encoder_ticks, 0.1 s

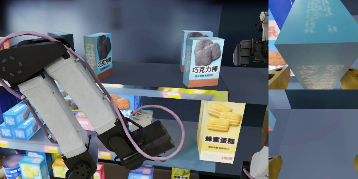R joints -17 52 65 -48 -16 -11, 274 -248 319, 84 3 -55, 4 -100 0, 94. L joints -77 67 9 -1 -64 -55, 185 77 73, 93 0 -37, -2 -100 -3, 62. Camera -401 4 487, 91 15 -38, 16 -99 0
1851,2638,2786,1504,1865,1921,94,1176,2816,2154,2031,1317,1423,62

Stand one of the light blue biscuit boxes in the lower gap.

1851,2638,2786,1504,1865,1921,94,1091,2852,2210,1802,1259,1183,62
